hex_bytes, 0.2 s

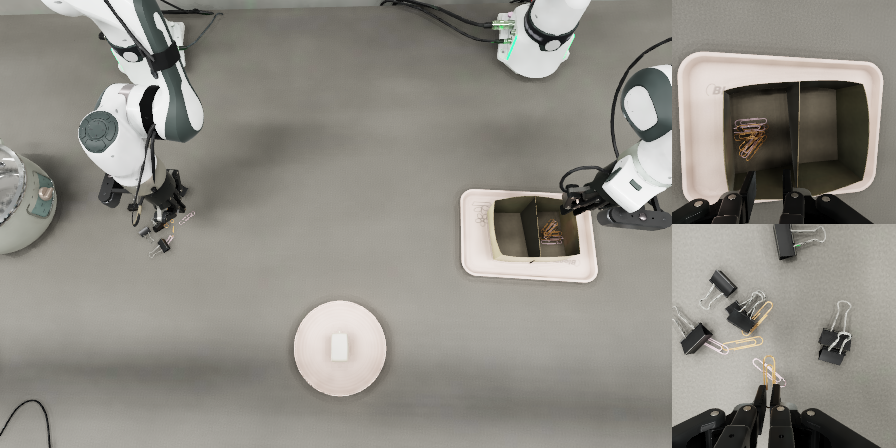R -419 973 395, 1 100 0, 11 0 99, 9. L 457 895 346, -21 98 0, -98 -21 2, 27. Camera 1035, -4 94 34, 100 4 0

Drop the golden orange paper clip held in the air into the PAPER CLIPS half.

7508017E17FF84C673FEF7FC8D281C79D7F47FEB5A
